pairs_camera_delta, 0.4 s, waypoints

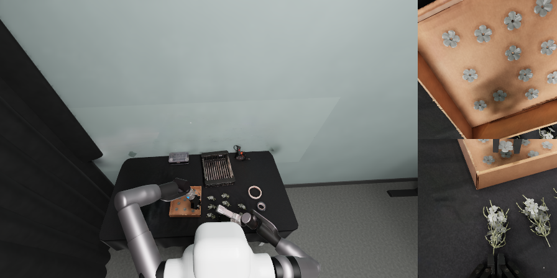R 55 526 1211, -68 23 69, 38 -70 60, 4. L -67 446 1209, 25 70 67, 37 -71 60, 19. Camera 1277, -1 -65 -76

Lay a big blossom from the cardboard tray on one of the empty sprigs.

R: position x=+0 y=+0 z=+0 grip=-4 | L: position x=+57 y=+25 z=-15 rotation rx=-0.2 ry=+1.2 rz=+1.3 grip=-7
